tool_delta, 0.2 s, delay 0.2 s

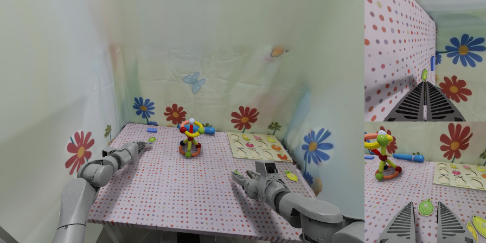R 254 533 412, -8 58 81, 99 0 10, 59. L -213 539 610, 22 41 89, 9 -91 40, 3. Base. Camera 587, 0 54 84, 100 0 0

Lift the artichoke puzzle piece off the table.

R500501506500500500501 L502495503500500500497 B500500500
